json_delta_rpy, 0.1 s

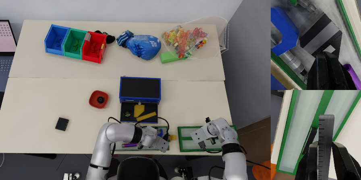R 233 -299 108, 2 0 -100, 91 42 2, 16. L 203 -49 37, 0 -2 -100, -89 46 -1, 0. Camera 63 20 1018, 37 0 -93, 3 -100 2

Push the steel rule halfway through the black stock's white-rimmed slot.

{"right": {"grip": 0.00}, "left": {"position": {"x": 1.0, "y": -2.4, "z": 0.4}, "rotation": {"roll": 0.0, "pitch": -0.1, "yaw": 0.9}}}
